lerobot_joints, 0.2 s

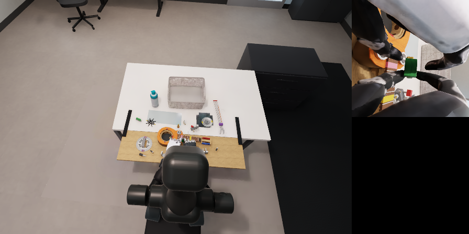R joints -8 -3 34 -13 -89 23 -10, 415 -6 133, 75 49 -43, 47 6 88, 11, tips -16 98 166, -15 137 176, -33 104 137, -39 104 115, -53 104 115. L joints -3 0 -25 -14 94 3 17, 403 12 139, 63 -60 -49, 40 -28 87, 33, tips 42 106 148, 42 165 146, 50 116 106, 63 116 91, 86 113 82. Camera -88 29 1286, 52 3 -86, 8 -100 2
{"right_j1.pos": -8.1, "right_j2.pos": -3.0, "right_j3.pos": 34.4, "right_j4.pos": -13.3, "right_j5.pos": -88.9, "right_j6.pos": 23.1, "right_j7.pos": -9.7, "right_grip.pos": 16, "right_thumb_x.pos": -16.2, "right_thumb_y.pos": 98.5, "right_thumb_z.pos": 165.7, "right_index_x.pos": -15.2, "right_index_y.pos": 136.5, "right_index_z.pos": 175.6, "right_middle_x.pos": -33.4, "right_middle_y.pos": 104.4, "right_middle_z.pos": 136.7, "right_ring_x.pos": -38.9, "right_ring_y.pos": 104.2, "right_ring_z.pos": 115.3, "right_little_x.pos": -53.5, "right_little_y.pos": 103.9, "right_little_z.pos": 114.7, "left_j1.pos": -3.0, "left_j2.pos": 0.3, "left_j3.pos": -25.1, "left_j4.pos": -14.1, "left_j5.pos": 93.7, "left_j6.pos": 3.3, "left_j7.pos": 16.8, "left_grip.pos": 55, "left_thumb_x.pos": 41.7, "left_thumb_y.pos": 106.1, "left_thumb_z.pos": 148.3, "left_index_x.pos": 41.7, "left_index_y.pos": 165.2, "left_index_z.pos": 145.8, "left_middle_x.pos": 49.9, "left_middle_y.pos": 116.3, "left_middle_z.pos": 106.3, "left_ring_x.pos": 62.6, "left_ring_y.pos": 115.7, "left_ring_z.pos": 91.1, "left_little_x.pos": 85.6, "left_little_y.pos": 113.3, "left_little_z.pos": 82.0}

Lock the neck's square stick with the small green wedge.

{"right_j1.pos": -8.1, "right_j2.pos": -3.0, "right_j3.pos": 34.4, "right_j4.pos": -13.3, "right_j5.pos": -88.9, "right_j6.pos": 23.1, "right_j7.pos": -9.7, "right_grip.pos": 0, "right_thumb_x.pos": -16.3, "right_thumb_y.pos": 97.8, "right_thumb_z.pos": 166.0, "right_index_x.pos": -15.2, "right_index_y.pos": 136.6, "right_index_z.pos": 175.7, "right_middle_x.pos": -33.4, "right_middle_y.pos": 104.4, "right_middle_z.pos": 136.7, "right_ring_x.pos": -38.9, "right_ring_y.pos": 104.2, "right_ring_z.pos": 115.3, "right_little_x.pos": -53.5, "right_little_y.pos": 103.9, "right_little_z.pos": 114.7, "left_j1.pos": -3.1, "left_j2.pos": -0.2, "left_j3.pos": -25.2, "left_j4.pos": -13.3, "left_j5.pos": 93.8, "left_j6.pos": 3.4, "left_j7.pos": 17.4, "left_grip.pos": 64, "left_thumb_x.pos": 41.7, "left_thumb_y.pos": 106.9, "left_thumb_z.pos": 148.1, "left_index_x.pos": 41.7, "left_index_y.pos": 165.0, "left_index_z.pos": 145.8, "left_middle_x.pos": 49.9, "left_middle_y.pos": 116.3, "left_middle_z.pos": 106.3, "left_ring_x.pos": 62.6, "left_ring_y.pos": 115.7, "left_ring_z.pos": 91.1, "left_little_x.pos": 85.6, "left_little_y.pos": 113.3, "left_little_z.pos": 82.0}
